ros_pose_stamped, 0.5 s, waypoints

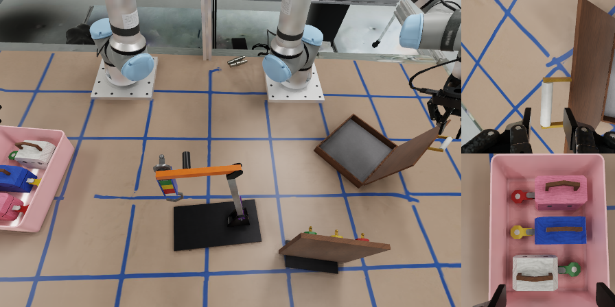R 433 -607 254, 20 -2 -98, -9 -100 0, 88. L 486 663 299, 32 30 -90, -68 -59 -43, 36. Camera 866 12 838, -50 7 -86, 3 100 6
right_pose: {position: {x: 0.4335, y: -0.6069, z: 0.2539}, orientation: {x: 0.994, y: -0.046, z: 0.102, w: 0.004}}
right_gripper: {position: 0.0882}
left_pose: {position: {x: 0.4855, y: 0.6626, z: 0.2991}, orientation: {x: -0.887, y: 0.406, z: -0.084, w: 0.206}}
left_gripper: {position: 0.0361}

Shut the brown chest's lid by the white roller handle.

right_pose: {position: {x: 0.4335, y: -0.6068, z: 0.2539}, orientation: {x: 0.994, y: -0.046, z: 0.102, w: 0.004}}
right_gripper: {position: 0.0888}
left_pose: {position: {x: 0.4964, y: 0.6751, z: 0.2608}, orientation: {x: -0.886, y: 0.405, z: -0.081, w: 0.208}}
